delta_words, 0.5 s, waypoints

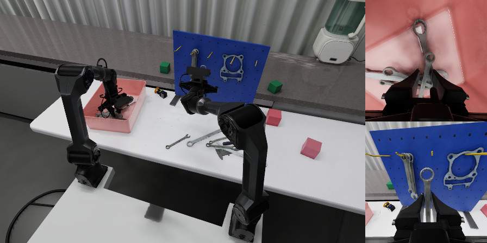R 84 524 765, 27 19 94, 96 -1 -27, 14. L -340 731 774, -3 100 -5, -60 -6 -80, 29. Camera 765, 0 72 70, 100 0 0

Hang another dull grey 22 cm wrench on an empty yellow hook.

R right 11 up 35 away 10 tipaway 6 cw 3 tipright 1 close 14 L right 0 close 2
